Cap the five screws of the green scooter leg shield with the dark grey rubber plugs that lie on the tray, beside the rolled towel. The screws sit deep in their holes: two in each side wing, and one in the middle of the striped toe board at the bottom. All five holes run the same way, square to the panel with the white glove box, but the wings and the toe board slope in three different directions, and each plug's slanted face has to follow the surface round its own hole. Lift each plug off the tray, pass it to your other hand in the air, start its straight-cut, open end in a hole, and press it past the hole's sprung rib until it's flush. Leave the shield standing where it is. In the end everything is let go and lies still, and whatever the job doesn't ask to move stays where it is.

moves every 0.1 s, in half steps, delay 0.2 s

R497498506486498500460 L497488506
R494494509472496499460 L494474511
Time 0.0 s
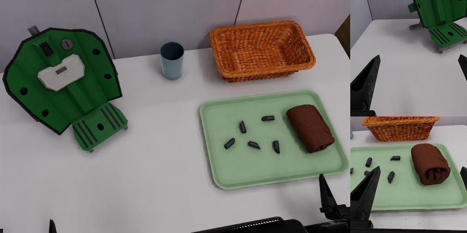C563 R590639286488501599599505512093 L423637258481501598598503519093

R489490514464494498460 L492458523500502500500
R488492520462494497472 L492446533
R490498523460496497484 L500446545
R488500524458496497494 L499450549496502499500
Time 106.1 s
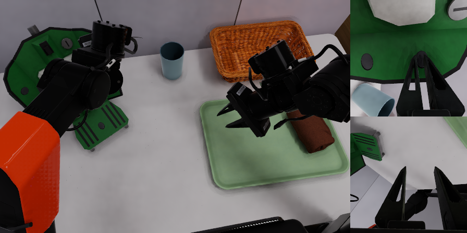C563 R524631313446584507562546437032 L448621356460555574477417550018

L527456454
L523458461
L517470473
L514478480
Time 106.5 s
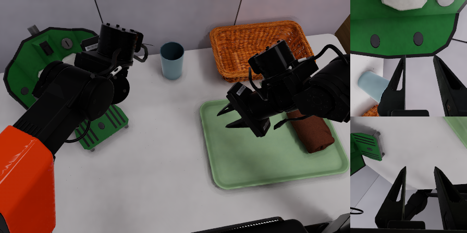C563 R524631313446584507562546437032 L453615348461555574478417550032

L508488487
L503492492
L501494494
L501496496
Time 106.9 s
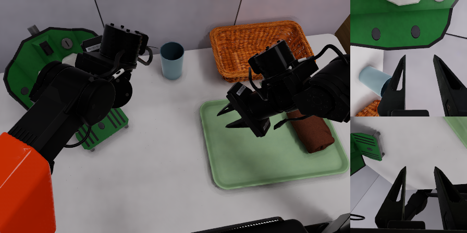C563 R524631313446584507562546437032 L455612345461555574478416550032

L501496496
L501496496
L501496496
hold
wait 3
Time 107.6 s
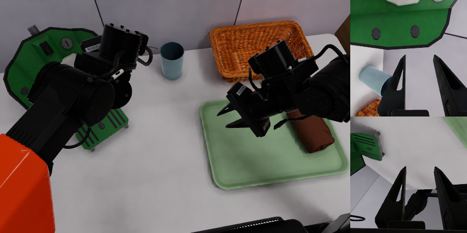C563 R524631313446584507562546437032 L455611344461555574478416550032

hold
hold
hold
hold
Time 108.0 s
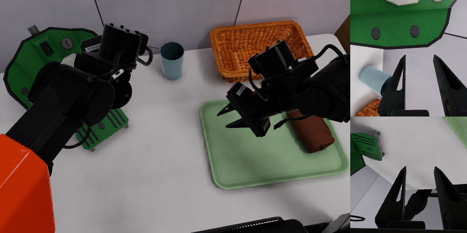C563 R524631313446584507562546437032 L455611344461555574477416550032

hold
hold
hold
hold
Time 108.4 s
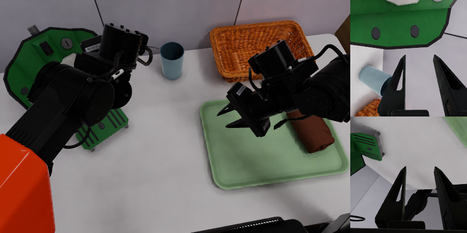C563 R524631313446584507562546437032 L455611344461555574477416550032

hold
hold
hold
hold
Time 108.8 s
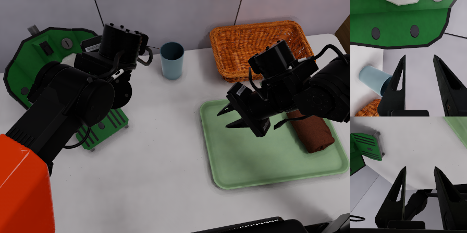C563 R524631313446584507562546437032 L455611344461555574477416550032

done
